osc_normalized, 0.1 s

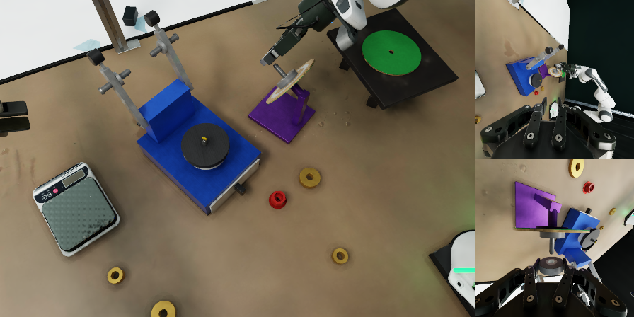R 603 -297 194, 10 66 -74, -63 62 47, 56. L 496 179 396, 1 -91 -42, 1 -42 91, 30. Camera 136 4 788, 39 -18 -90, -42 -91 0

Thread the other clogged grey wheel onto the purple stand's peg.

[-0.004, 0.006, -0.017, 0.010, 0.011, -0.016, 0.64, 0.000, 0.000, 0.000, 0.000, 0.000, 0.000, 0.33]
